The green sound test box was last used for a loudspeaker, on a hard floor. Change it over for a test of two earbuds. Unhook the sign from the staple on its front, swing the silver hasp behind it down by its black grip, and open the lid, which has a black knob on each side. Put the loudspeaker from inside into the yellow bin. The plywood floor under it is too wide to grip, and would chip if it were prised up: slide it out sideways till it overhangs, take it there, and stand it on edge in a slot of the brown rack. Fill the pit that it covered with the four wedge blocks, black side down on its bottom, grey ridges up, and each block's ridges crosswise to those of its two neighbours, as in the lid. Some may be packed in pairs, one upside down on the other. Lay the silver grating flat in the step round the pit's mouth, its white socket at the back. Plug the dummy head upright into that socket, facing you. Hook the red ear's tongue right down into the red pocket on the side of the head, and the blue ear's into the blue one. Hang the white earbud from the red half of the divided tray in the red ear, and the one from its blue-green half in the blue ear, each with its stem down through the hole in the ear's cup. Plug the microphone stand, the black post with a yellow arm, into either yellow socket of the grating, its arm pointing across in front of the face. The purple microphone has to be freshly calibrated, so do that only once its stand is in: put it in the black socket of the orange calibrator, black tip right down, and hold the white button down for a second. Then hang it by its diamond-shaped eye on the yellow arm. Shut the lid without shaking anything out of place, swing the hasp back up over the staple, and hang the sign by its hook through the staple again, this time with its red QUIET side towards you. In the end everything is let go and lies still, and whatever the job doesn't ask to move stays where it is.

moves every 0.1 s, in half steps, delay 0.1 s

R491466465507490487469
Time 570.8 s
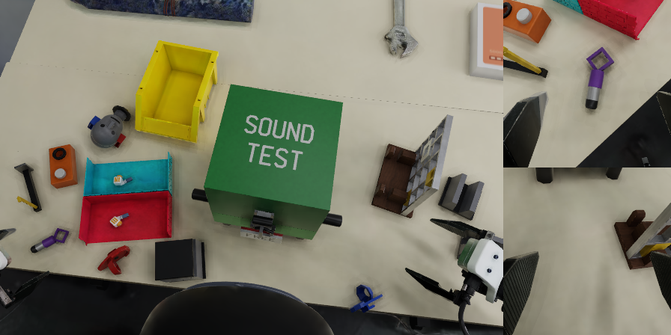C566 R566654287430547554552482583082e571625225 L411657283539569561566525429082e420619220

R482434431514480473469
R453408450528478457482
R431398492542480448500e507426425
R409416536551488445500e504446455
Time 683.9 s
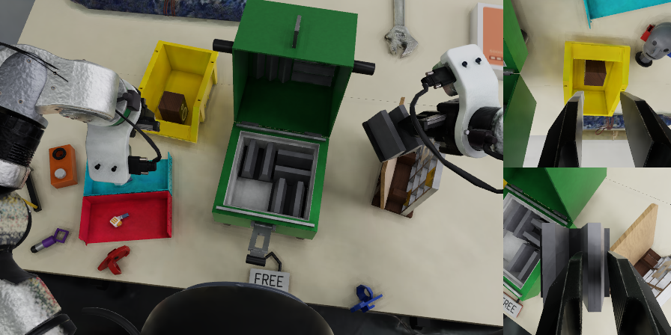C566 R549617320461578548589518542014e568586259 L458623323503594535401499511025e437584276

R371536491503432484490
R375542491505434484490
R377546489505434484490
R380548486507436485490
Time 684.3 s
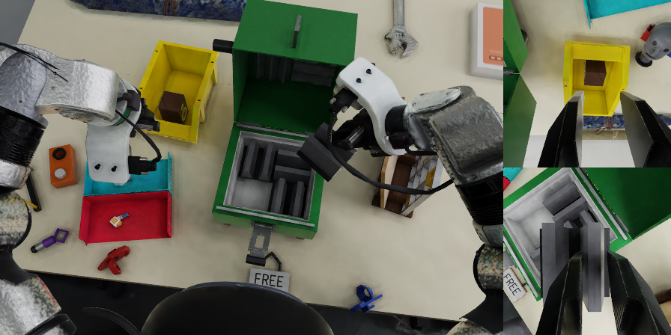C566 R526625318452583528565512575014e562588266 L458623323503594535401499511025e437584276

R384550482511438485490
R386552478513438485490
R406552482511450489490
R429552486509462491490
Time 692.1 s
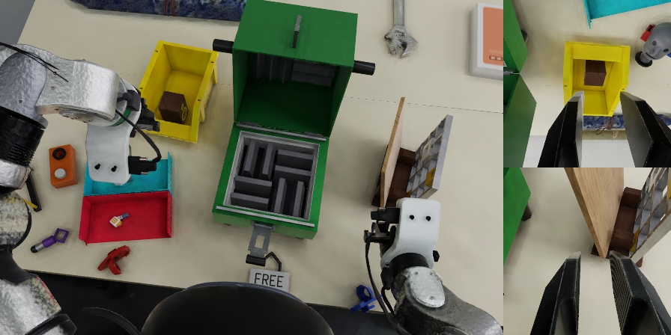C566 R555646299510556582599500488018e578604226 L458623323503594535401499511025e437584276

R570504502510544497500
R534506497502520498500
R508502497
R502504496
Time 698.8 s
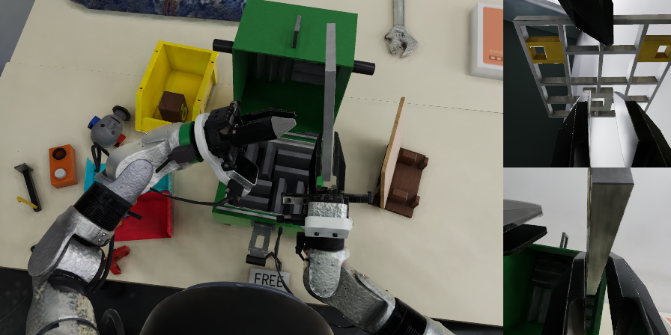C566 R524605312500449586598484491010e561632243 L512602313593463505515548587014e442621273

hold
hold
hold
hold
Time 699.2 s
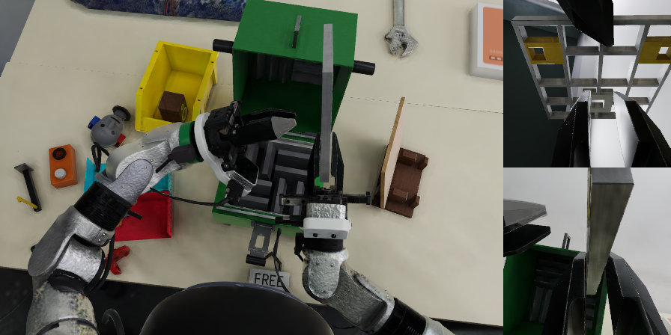C566 R523605311499449586598484492010e561633243 L512602313593463504515548587014e442621274

hold
L514494501502498500500
L526488502502498498500
L526488502
L522492502
L520498504
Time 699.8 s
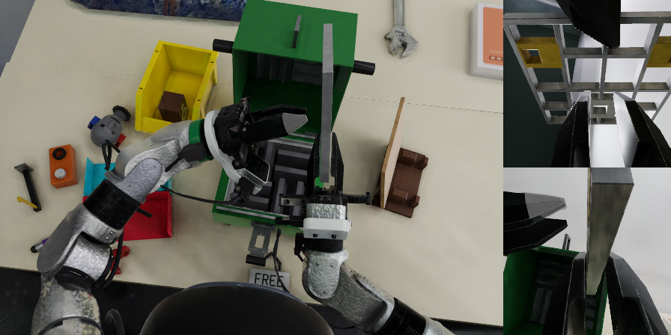C566 R523605311499449586598484492010e561633243 L516600313592461505516547587014e444621275

L522500502
L520500502
L518500500
L518500500
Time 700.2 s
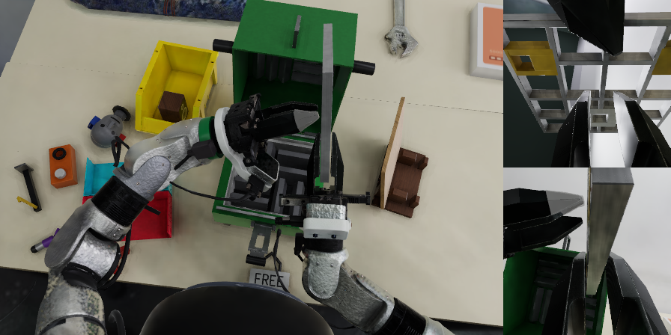C566 R523605311499449586598484492010e561633243 L519599313592461505515547587014e446621276

L518500500
L514500501
L508502501
L504504502
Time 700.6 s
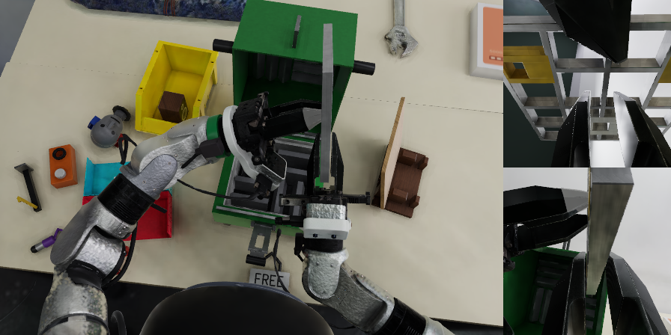C566 R523605311499449586598484492010e561633243 L521598314592461505515547587014e448620277

L504504500
L504504500
L502504498
hold
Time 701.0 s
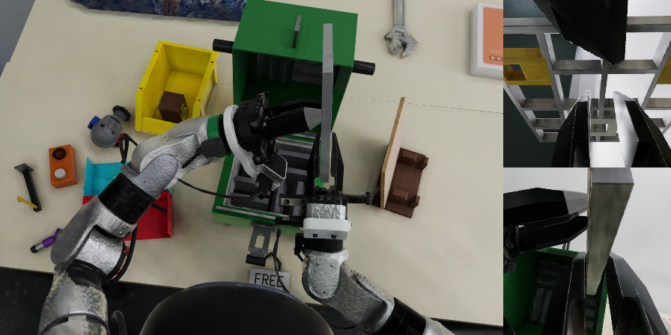C566 R523605311499449586598484492010e561633243 L521598314592462505515547587014e448620277

hold
L500500500500500500486
L500500500500500500486
hold
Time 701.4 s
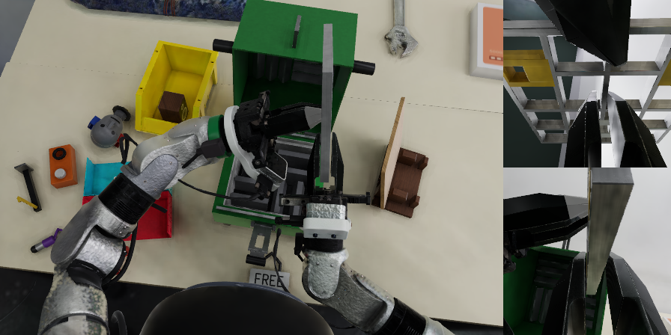C566 R523605311499449586598484492010e561633243 L521598313592462504515547587004e448620277

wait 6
R500500500500500500514
R500500500500500500514
R500516478500500500510
R502534458 L500496496
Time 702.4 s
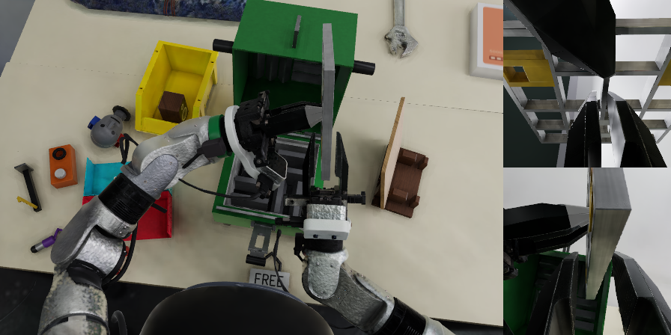C566 R523604311499448585599485492021e561632242 L522599314593463506513547587004e448620277

R528552451496500498500 L500498496
R550558457496500498500
R584550478 L500516482494500523497
R604538497498498500500 L501534468488498547497
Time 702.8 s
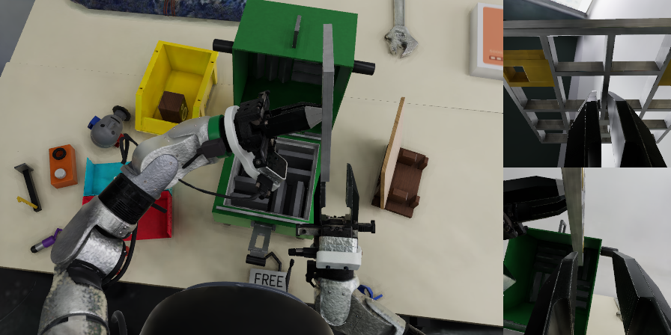C566 R529613303498449586598483493022e565631234 L521599314593464506513548587004e447620277

R621526505 L504548451481498562497
R629524507496502502500e526466474 L507552445480498566497
R630528499500506504500e510488479 L502554454480492564497
R632536492505508506500 L497558466480488564497
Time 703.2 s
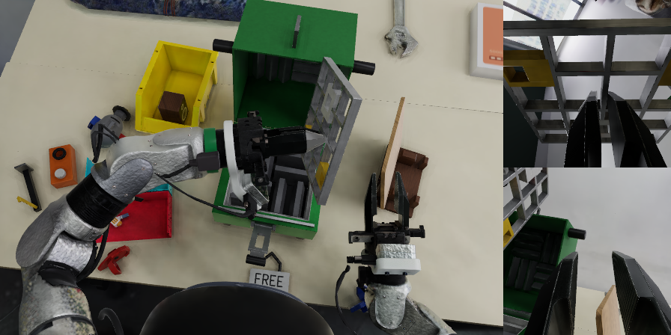C566 R547618303495450586598482495022e571625230 L521607308599500512490556582004e441614276

R592524494504508504500 L492560481478482564497
R552514495500508502500 L489562493480478564497
R518508498 L483562508479474562497
R514508499 L479562518481470562497
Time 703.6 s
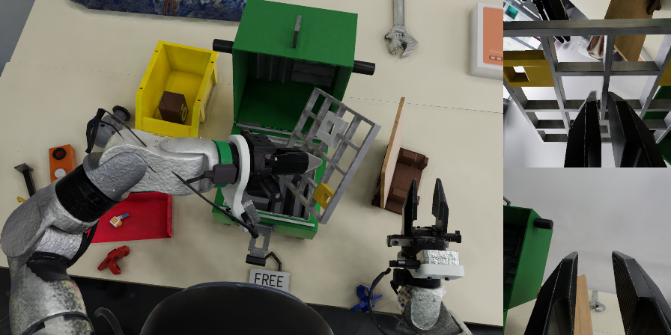C566 R559621302498447585599485493022e571625229 L519616305589540521459554573004e441607279

R514508501 L478560524481468560497
R514508501 L474560526481464562497
R510508499 L470560525481462560497
R506506499 L466558525481460560497
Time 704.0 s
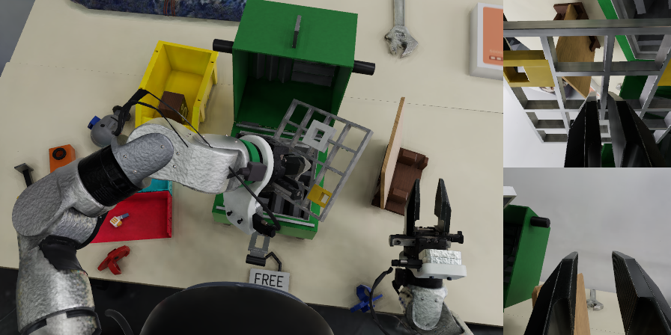C566 R560621302499448585599485492022e571625229 L516624307568568529433541561004e446601282

L462560521479458558497
L461560515477456556497
L457566512477452552497
L457570508476448550497
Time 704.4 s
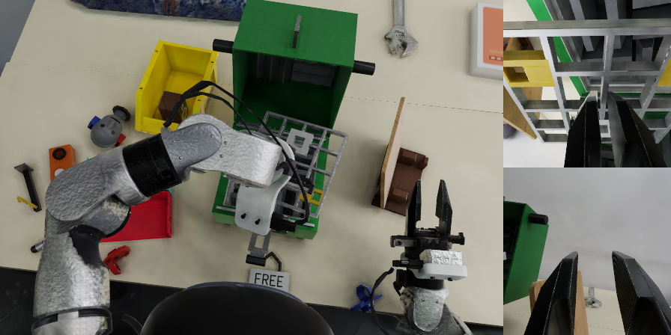C566 R561622302499449586598485492022e571625229 L511635309528591531408515537004e457597285

L467546509485464533497
L481518510493480517497
L487500509501492506497
L494498505
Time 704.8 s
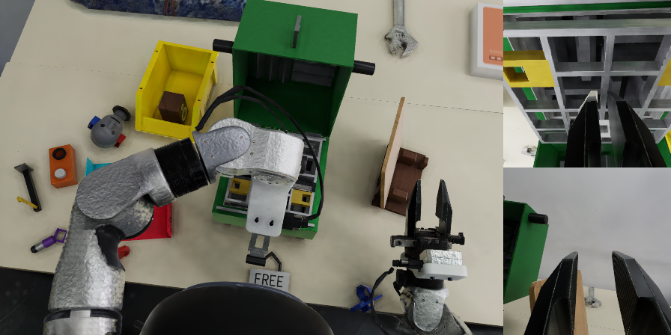C566 R561622302499449586598485492022e571625229 L507642309506597525402501520004e463598285

L496496504
L497496506
L496498504
hold
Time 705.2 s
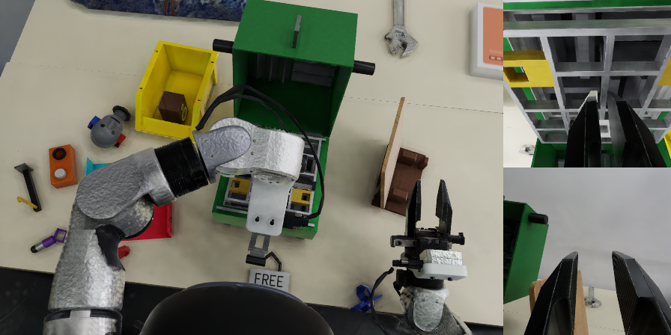C566 R561622302499449586598485492022e571625229 L507642310505596526402501518004e463598285

hold
hold
L494514499497500506497
L492526495493500511497
L492526495493500511497
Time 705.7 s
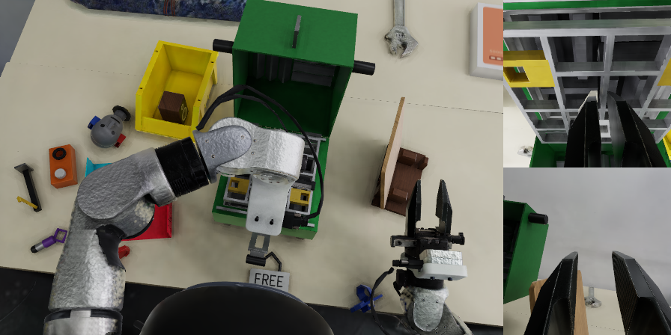C566 R561622302499449586598485492022e571625229 L506642310503597526402499518004e463598285

L493516495495500507497
L498508496e500480500
L506506501e510476499
L513506507
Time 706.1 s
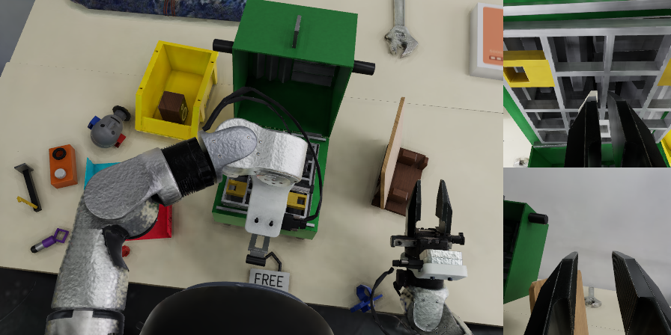C566 R561622302499449586598485492022e571625229 L506644309500597524402495519004e465598285

L511508507
L505504506
hold
L502506502502498498497
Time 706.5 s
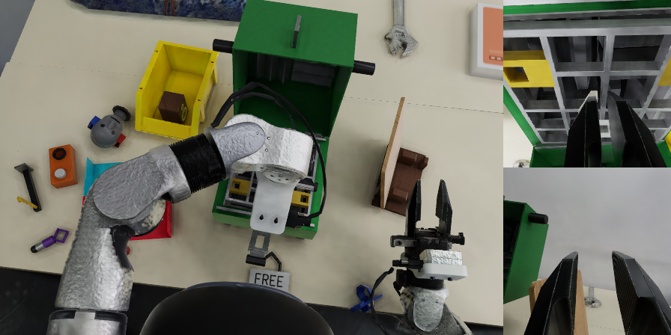C566 R561622302499449586598485492022e571625229 L507645310499597523402495519004e467596285

L502510502
L502514500503498494497e490494501
L500516500505498492497e484496501
L500516498505498492497
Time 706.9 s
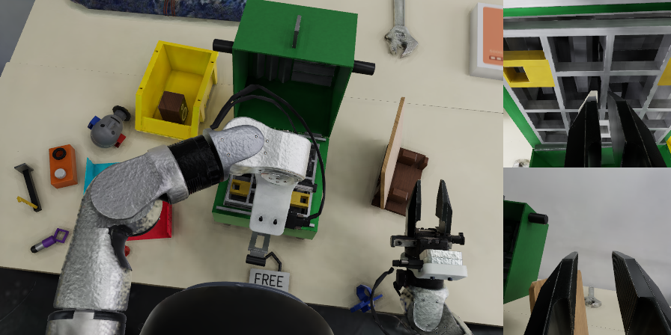C566 R561622302499449586598485492022e571625229 L507646310501597524402496518004e466596285

L500512500505498492497
L500508500
L500504500
hold
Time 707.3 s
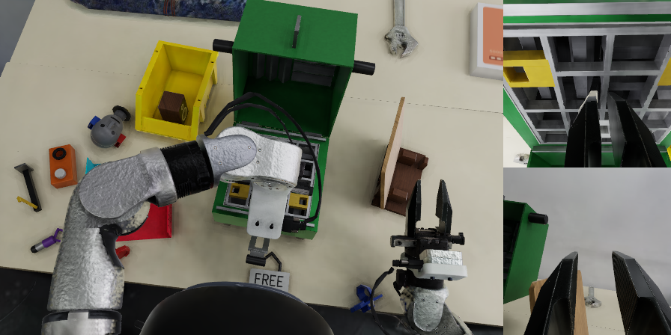C566 R561622302499449586598485492022e571625229 L507648310505597526402500517004e464596285

hold
hold
hold
hold
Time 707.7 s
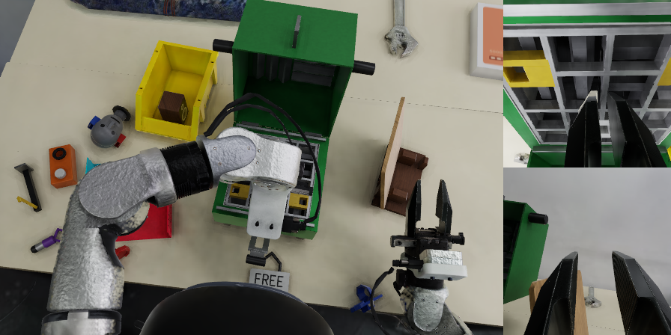C566 R561622302499449586598485492022e571625229 L507648310505596526402500517004e463596285

hold
L500502500500500500540
L500502500500500500540
L499468492500502500540
L499436484500502500540
L485432491497484492532
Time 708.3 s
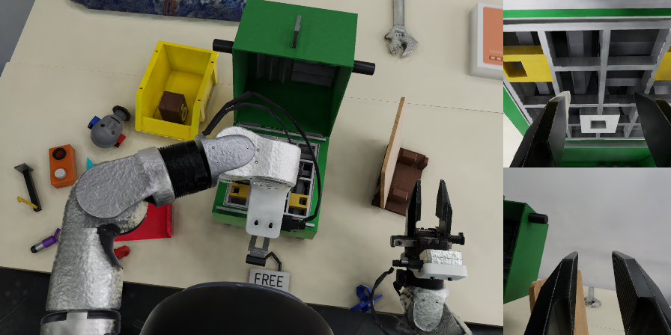C566 R561622302499449586598485492022e571625229 L506647310505596527402500517046e463596285

L472448500493468485517
L455472518492450475505
L452488526491442471500
L448500531491436469500
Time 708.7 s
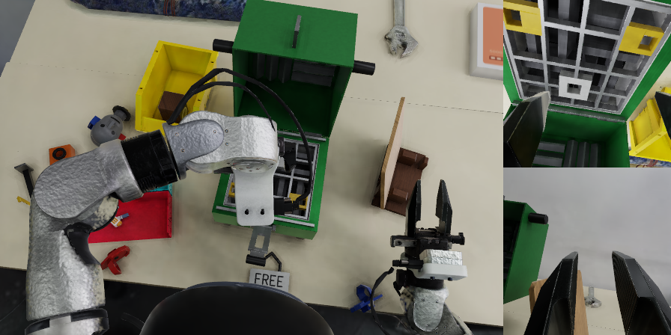C566 R561622302499449586598485492022e571625229 L499637312508596526401509495078e454592284

L451500532493436466500
L447500535495434466500
L447500535497434466500
L447502533499434466500
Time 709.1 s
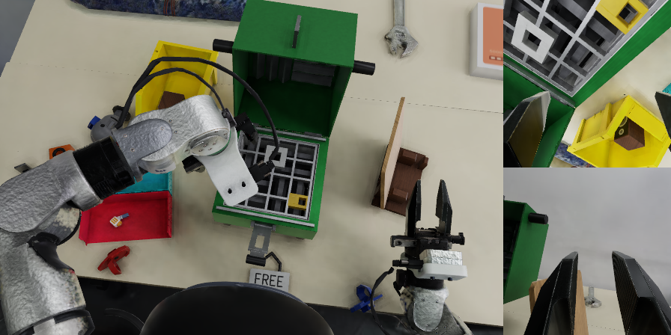C566 R561622302499449586598485492022e571625229 L488638318515595528415526455079e443595281

L445504533501434466500
L445506533503436466500
L443506533503434466500
L441506531503434466500
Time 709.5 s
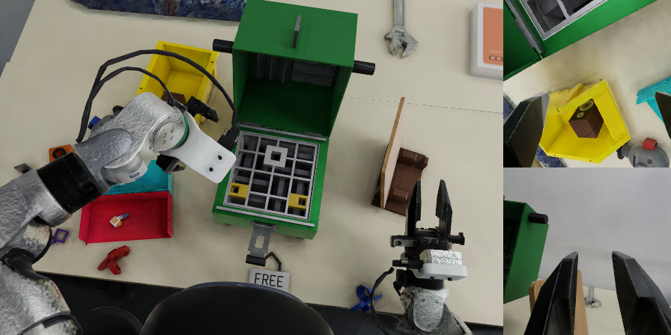C566 R561622302499449586598485492022e571625229 L478640323519592534442539428079e436597277

L439504532505434467500
L436506530507434469500
L436506530507432469500
L432508526507432471500
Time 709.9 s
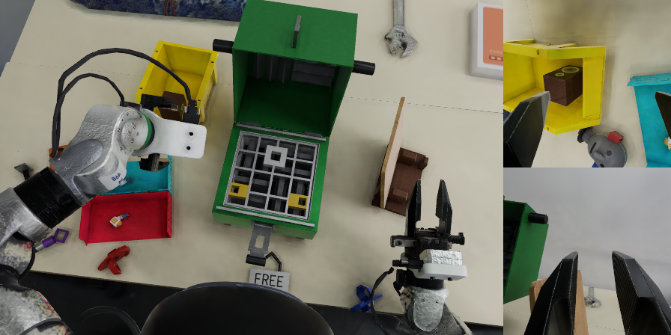C566 R561622302499449586598485492022e571625229 L465643329519587546490548413079e430601272

L430508524507430471500
L424510523510428473500
L422510523510428475500
L421512519510428477500
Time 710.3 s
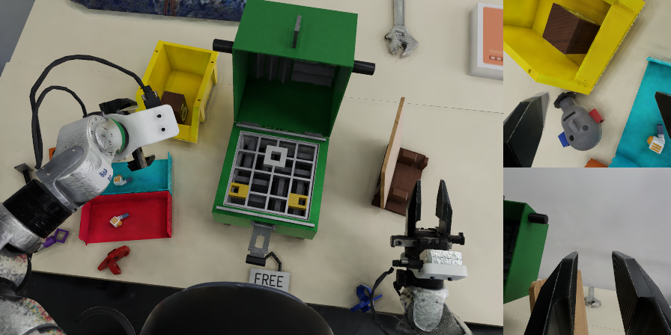C566 R561622302499449586598485492022e571625229 L453646332511582556535550421079e428605269

L423516515510428477500
L420524509510426479500
L418528505510426481500
L444514503507452487500
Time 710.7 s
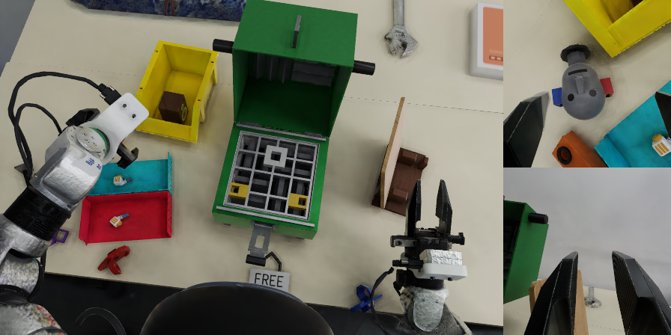C566 R561622302499449586598485492022e571625229 L440651335494579561571547447079e428611267

L470502503504478496500e506520497
L490494503e504510500
L492496501
L496496500
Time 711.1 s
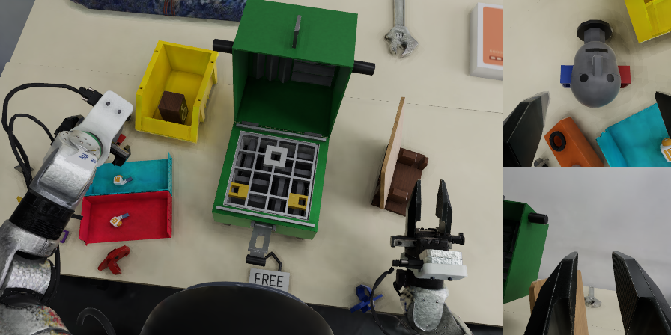C566 R561622302499449586598485492022e571625229 L435653335488578561580544459079e430615267

hold
hold
hold
hold
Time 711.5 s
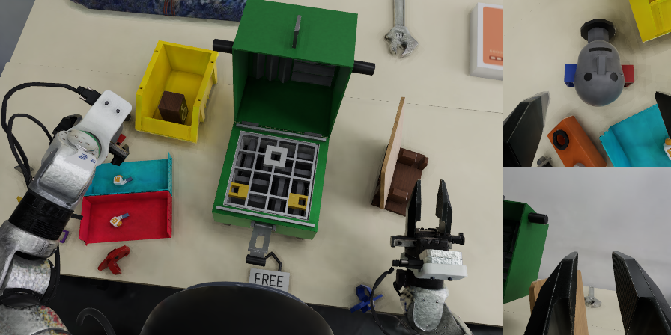C566 R561622302499449586598485492022e571625229 L435652335487578562580545460079e430615267

L497516512
L496528520500504500500
L492532527
L494518519
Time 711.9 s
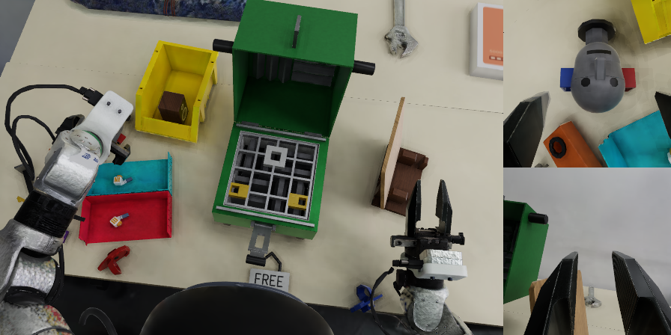C566 R561622302499449586598485492022e571625229 L434655337488578562580545459079e431616268

L495514516
L497514514
L499514516
L497512514
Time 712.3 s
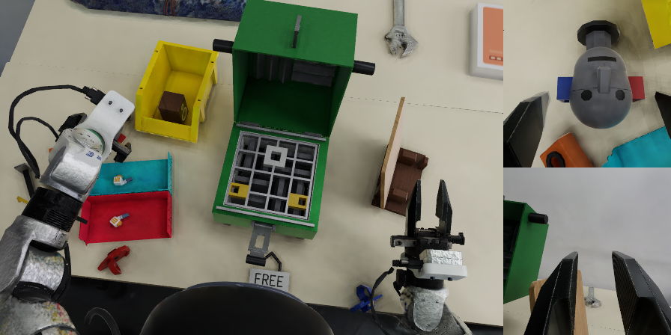C566 R561622302499449586598485492022e571625229 L434659340488578562579545459079e433617269

L497512514
L497512512
L497510512
L499506510
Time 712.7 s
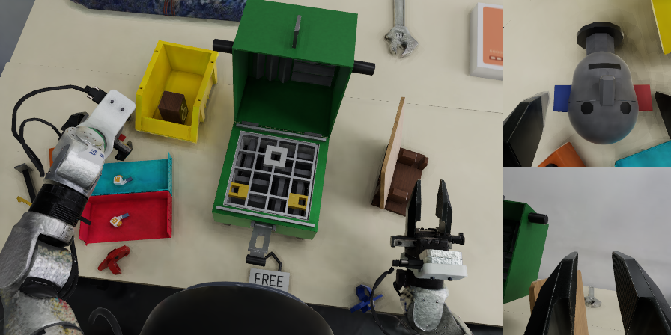C566 R561622302499449586598485492022e571625229 L433661342488578562579545459079e435617271

L501502506
hold
L502498504
hold
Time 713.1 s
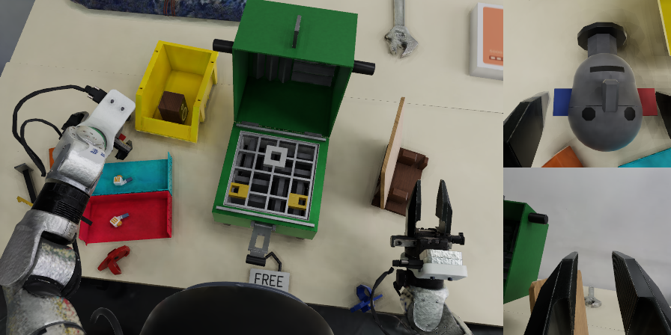C566 R561622302499449586598485492022e571625229 L433662342488578562579545459079e435617271

hold
hold
hold
hold
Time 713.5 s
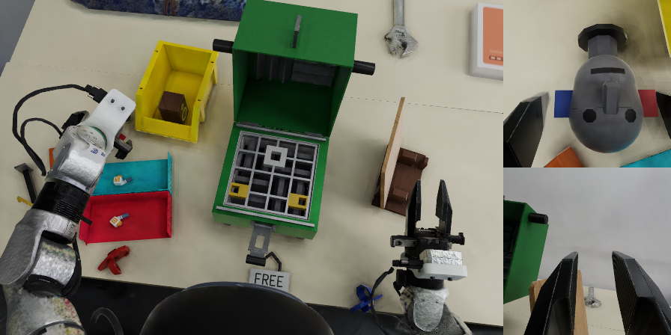C566 R561622302499449586598485492022e571625229 L433662343488578562579545459079e435617271

hold
L502500500500500500477
L502500500500500500477
L500500500502500500488
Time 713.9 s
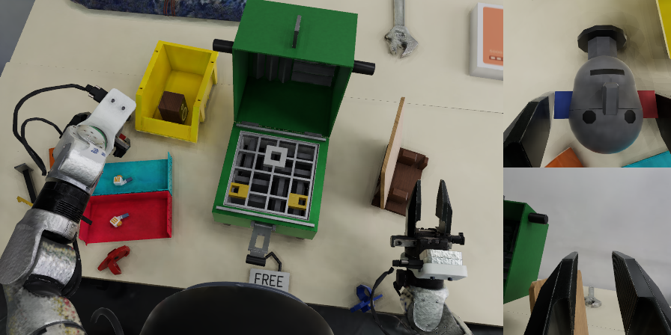C566 R561622302499449586598485492022e571625229 L433662343488577562579546459068e436617271

L502500500500500500490
L502500500500500500490
L500502498500500500490
hold
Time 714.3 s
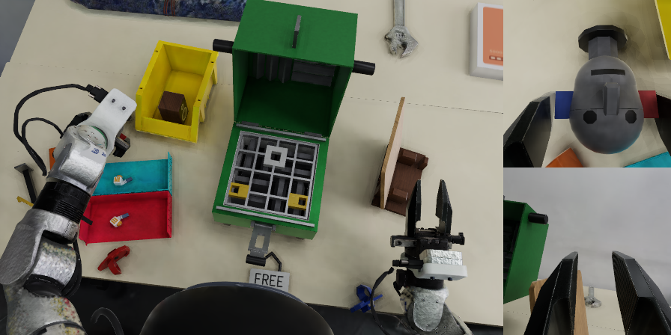C566 R561622302499449586598485492022e571625229 L433662343488577562579546459067e436617271

hold
hold
hold
L499468494500506502490
L499436490498512504490
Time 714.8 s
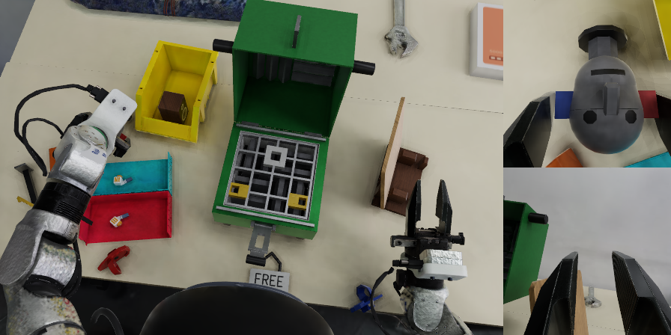C566 R561622302499449586598485492022e571625229 L433661342488577562578546458067e435616271

L510412479499536514490
L525406470498556522490
L548416470499568530490
L566432474497572532490
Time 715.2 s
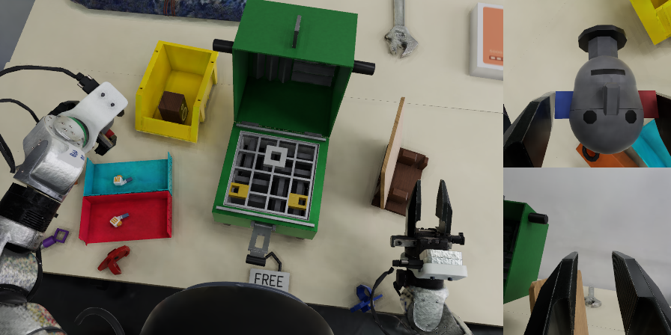C566 R561622302499449586598485492022e571625229 L434647338495578563563551442067e428609267

L577448481499570536490
L573456486501568538490
L577466489504566540490
L576468491506564542490
